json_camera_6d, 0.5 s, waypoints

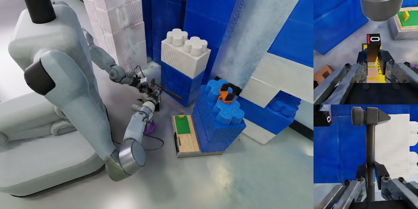R 35 -108 1028, 46 -69 55, -3 -64 -77, 14. L -28 -84 1141, 76 40 52, 2 78 -63, 18. Camera 1022, 0 -62 -79
{"right": {"position": [0.035, -0.108, 1.028], "rotation": [-0.887, -0.336, 0.318, -0.035, -0.636, -0.771], "gripper": 0.014}, "left": {"position": [-0.028, -0.084, 1.141], "rotation": [0.652, -0.484, -0.584, 0.019, 0.780, -0.625], "gripper": 0.018}}

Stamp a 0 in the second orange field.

{"right": {"position": [0.047, -0.092, 1.009], "rotation": [-0.887, -0.338, 0.316, -0.033, -0.636, -0.771], "gripper": 0.000}, "left": {"position": [-0.032, -0.103, 1.127], "rotation": [0.651, -0.504, -0.567, 0.058, 0.779, -0.625], "gripper": 0.000}}
